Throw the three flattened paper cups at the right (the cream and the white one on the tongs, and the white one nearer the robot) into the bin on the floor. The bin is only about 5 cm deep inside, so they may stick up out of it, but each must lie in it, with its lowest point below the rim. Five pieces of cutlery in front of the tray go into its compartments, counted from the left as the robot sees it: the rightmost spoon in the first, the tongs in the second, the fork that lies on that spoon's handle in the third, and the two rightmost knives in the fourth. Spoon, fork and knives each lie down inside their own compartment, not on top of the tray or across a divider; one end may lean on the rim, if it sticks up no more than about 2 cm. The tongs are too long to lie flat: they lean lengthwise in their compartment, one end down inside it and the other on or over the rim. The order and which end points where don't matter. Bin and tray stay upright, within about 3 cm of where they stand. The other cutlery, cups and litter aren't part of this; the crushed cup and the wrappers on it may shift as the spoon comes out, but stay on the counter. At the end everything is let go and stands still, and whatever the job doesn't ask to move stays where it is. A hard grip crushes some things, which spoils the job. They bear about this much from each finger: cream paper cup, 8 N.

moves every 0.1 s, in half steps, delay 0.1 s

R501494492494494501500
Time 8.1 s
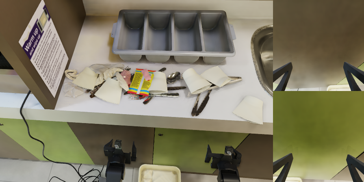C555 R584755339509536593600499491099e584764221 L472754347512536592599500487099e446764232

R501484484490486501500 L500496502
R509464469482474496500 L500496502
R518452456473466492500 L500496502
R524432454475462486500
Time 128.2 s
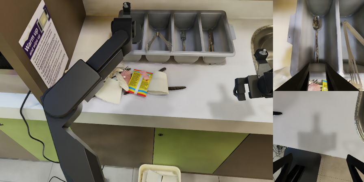C555 R584656348496591541600501508099e636625272 L484656413504581558600500494028e438629323

L485484363494520503509
L479490365498530502523
L472492370504536500519
L463498379506538497530
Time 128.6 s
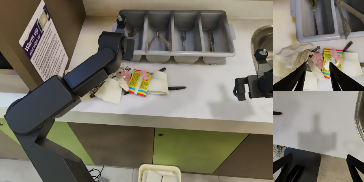C555 R584656348496591541600501508099e636625272 L480652388511583555598500480049e420626310

L461500383506538497521
L464498389508536497529
L466496393508536495519
L472496416506528495519e439532429
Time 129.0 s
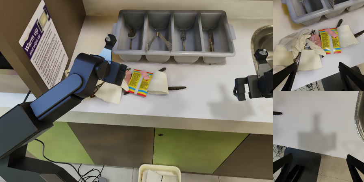C555 R584656348496591541600501508099e636625272 L472651366527580553589500455085e401633295

L478496440506518497510e461520443
L487500471502506500506
L497512490
L498510498
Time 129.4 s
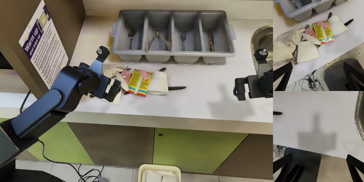C555 R584656348496591541600501508099e636625272 L469649356534578553584501445098e393637286

L498510498
L498510498
L498510500
L496508500
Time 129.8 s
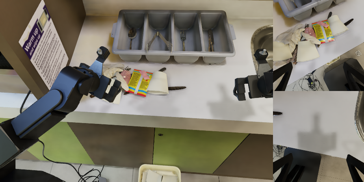C555 R584656348496591541600501508099e636625272 L469649356534578552584500445098e393637286

L496506500
L498504500
hold
hold
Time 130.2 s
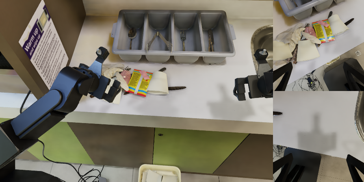C555 R584656348496591541600501508099e636625272 L469650356534578552584500446098e393637286

hold
hold
hold
hold
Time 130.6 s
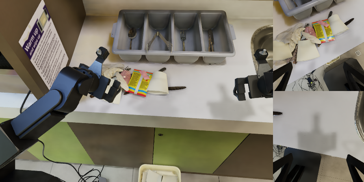C555 R584656348496591541600501508099e636625272 L469650356534578552584500446098e393637286

hold
hold
hold
hold
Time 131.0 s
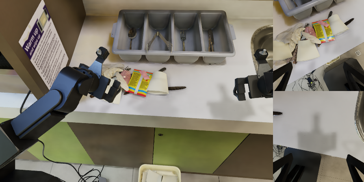C555 R584656348496591541600501508099e636625272 L469650356534578552584500446098e393637286

hold
hold
hold
hold
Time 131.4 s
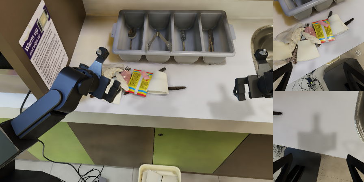C555 R584656348496591541600501508099e636625272 L469650356534578552584500446098e393637286

done
